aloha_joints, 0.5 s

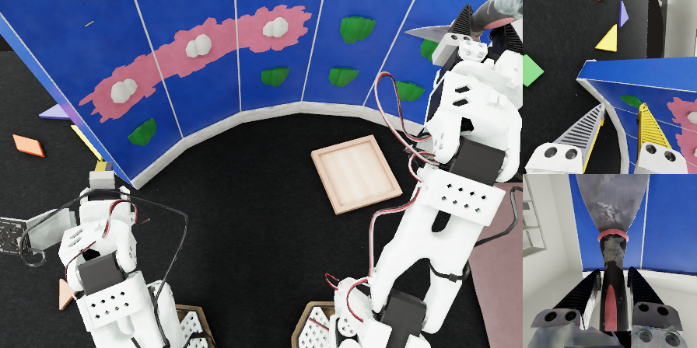R joints 21 -23 -13 39 93, 257 -210 334, 93 -36 -5, 37 93 2, 21. L joints -28 -75 53 60 -17, 168 179 165, 74 30 -61, 66 -10 75, 28. Camera -12 3 573, 42 -3 -91, -1 -100 2
[-0.480, -1.314, 0.928, 1.050, -0.291, 0.26, 0.364, -0.396, -0.227, 0.683, 1.614, 0.19]

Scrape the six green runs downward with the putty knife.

[-0.496, -1.305, 0.921, 1.075, -0.303, 0.25, 0.368, -0.393, -0.238, 0.666, 1.632, 0.00]
